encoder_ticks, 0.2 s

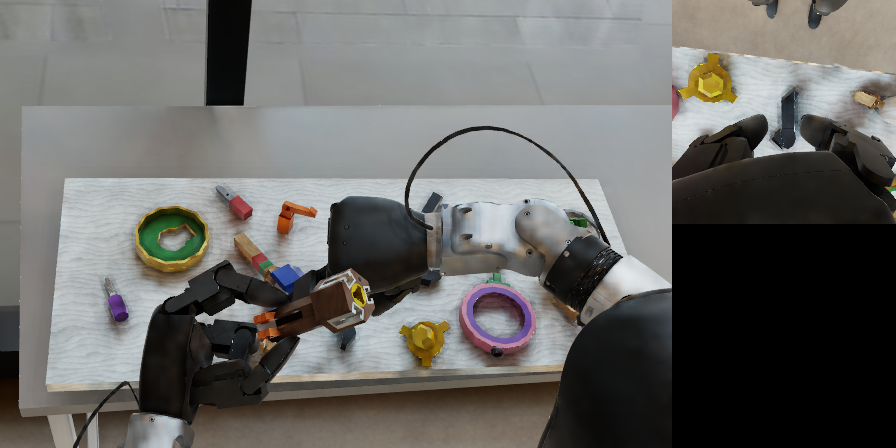R joints -64 -18 58 38 -45 -42 2, 303 53 92, 0 -3 -100, -15 99 -3, 27, tips -20 82 123, -19 117 116, -53 60 56. L joints -20 72 -86 -7 -50 -74 37, 218 131 203, 11 -94 32, 90 23 36, 23, tips 2 68 127, 2 98 131, 42 40 58. Camera -135 202 780, 61 -16 -78, -8 -99 14
1323,1845,2704,2483,1536,1568,2066,27,-20,82,123,-19,117,116,-53,60,56,1816,2872,1071,1973,1483,1204,2468,23,2,68,127,2,98,131,42,40,58

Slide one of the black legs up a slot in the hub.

1322,1849,2708,2480,1531,1568,2066,23,-20,81,124,-19,117,116,-53,60,56,1817,2872,1071,1973,1483,1204,2468,0,2,68,127,2,98,131,42,40,58
